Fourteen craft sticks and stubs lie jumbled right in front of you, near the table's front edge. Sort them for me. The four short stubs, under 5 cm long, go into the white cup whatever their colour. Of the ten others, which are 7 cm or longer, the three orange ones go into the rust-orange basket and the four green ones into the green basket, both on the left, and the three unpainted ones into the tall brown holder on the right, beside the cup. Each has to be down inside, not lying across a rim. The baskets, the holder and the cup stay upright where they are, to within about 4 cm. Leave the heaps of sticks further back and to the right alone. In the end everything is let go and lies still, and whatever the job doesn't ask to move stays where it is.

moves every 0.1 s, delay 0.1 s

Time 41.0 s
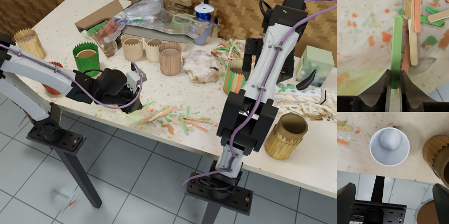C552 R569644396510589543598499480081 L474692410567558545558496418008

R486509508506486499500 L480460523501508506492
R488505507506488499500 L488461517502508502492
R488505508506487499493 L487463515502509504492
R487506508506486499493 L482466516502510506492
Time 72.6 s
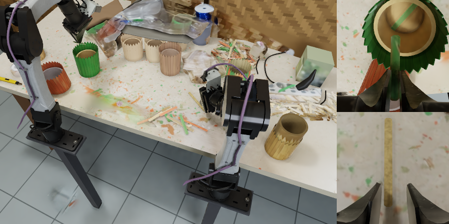C552 R533702426459548578587495549026 L408669478510594533577513438008

L500497500
hold
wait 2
R501510497496500500500 L499511501496499501493
R501519494493501500500 L498522502493499502493
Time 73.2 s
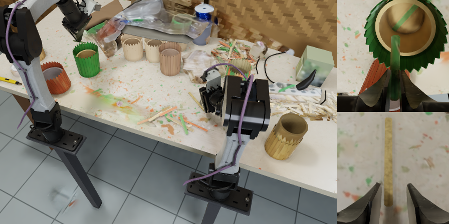C552 R533702425459548578587495549026 L408668478511593534577514438008

R501524492491501501500 L498535503489499503493
R501524492491500501500 L498547503485499503493
R501519493493500500500 L499554502483499504493
R501513495495500500500 L498553500483499504493
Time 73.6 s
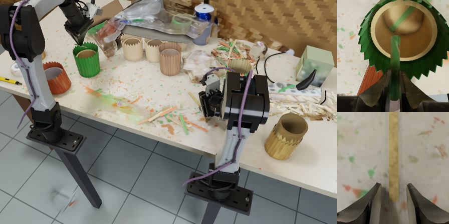C552 R533709423458553574587500550026 L408675479509596527577510438008

R502509496496501500491 L498547498485500503493
R502509495496501500491 L498542497486500503493
R502509494495501500476 L498536496488500503493
R502509494495501500481 L498533495489500503493
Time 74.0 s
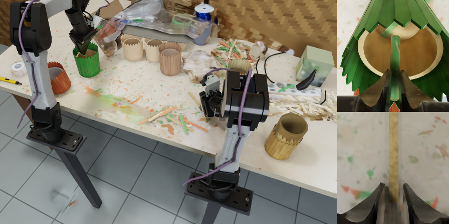C552 R533709424458553574587500550013 L408687479507599515577504437008

R502509493495501500492 L498524495491500502493
R502509494495501500491 L498519495493500502493
R502497498499501499491 L498515495494500502514
R503484502503501498491 L498515495494500502512
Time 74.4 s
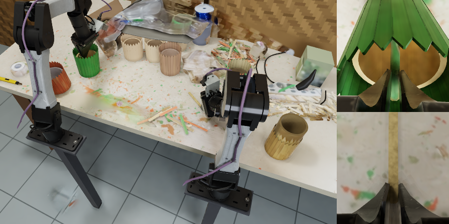C552 R533709424458553574587500550009 L408690479506599511577502437009

R505471502505501497491 L498505495497500501509
R506458503507501496491 L499496496500500501500
R513445500505502492491 L499478497505500500500
R520439496501503489491 L499460497510500499500
